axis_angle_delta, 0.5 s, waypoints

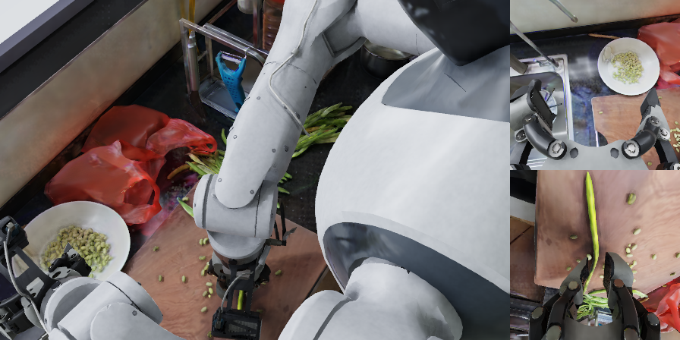R 244 45 78, 0 0 -100, 91 41 0, 20. L 456 246 217, 80 -10 -59, -13 -99 0, 121. Camera -6 402 966, 32 -52 -79, -85 -53 0

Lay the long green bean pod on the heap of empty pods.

right position: 0.0 0.1 -3.3; rotation: -0.60 -0.26 0.76 0.6; gripper: 2.1
